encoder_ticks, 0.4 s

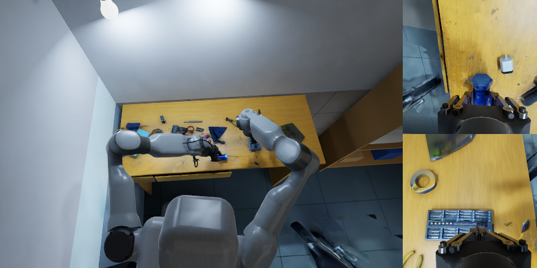R joints 52 64 -121 76 -144 27 54, 570 -323 58, 7 -30 -95, -99 -12 -4, 3. L joints 146 77 -83 -87 94 -24 -10, 473 -131 21, 9 -49 -87, 98 19 0, 32. Camera 29 -40 1289, 42 2 -91, 7 -100 0
2643,2776,670,2907,414,2353,2666,3,3709,2920,1105,1061,3114,1776,1940,32

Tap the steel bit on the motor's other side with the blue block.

2605,2816,659,2870,395,2343,2672,0,3725,2908,1081,1061,3136,1757,1938,0
